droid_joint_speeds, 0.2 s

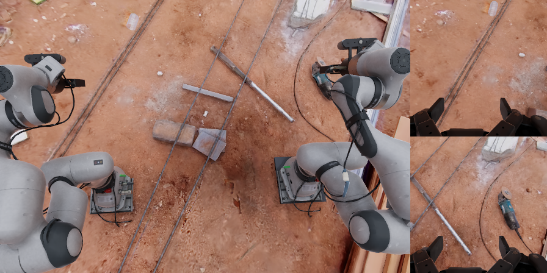R joints -2 -63 -9 -163 -6 128 -6, 352 -537 406, 48 -1 -87, 0 -100 1, 89. L joints 7 -64 4 -164 -2 127 11, 345 525 397, 46 -2 -89, -2 -100 1, 89. Camera -167 15 1263, 29 -2 -96, -5 -100 0

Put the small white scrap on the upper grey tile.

[0.03, -0.01, 0.01, -0.03, 0.01, 0.02, 0.00, 0.41, 0.00, 0.06, -0.06, 0.00, -0.01, 0.04, -0.11, 0.44]
